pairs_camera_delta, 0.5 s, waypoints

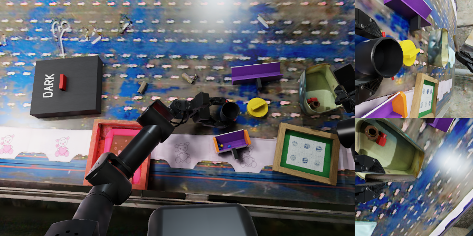R 594 -110 914, 31 -36 88, 78 -43 -46, 18. L 213 -19 1034, 92 5 39, 7 95 -30, 72. Camera 1015, -8 -29 -95

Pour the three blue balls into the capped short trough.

R: position x=-1 y=+1 z=+0 grip=-18 | L: position x=+0 y=+0 z=+0 rotation rx=+0.6 ry=-0.3 rz=-0.1 grip=+25
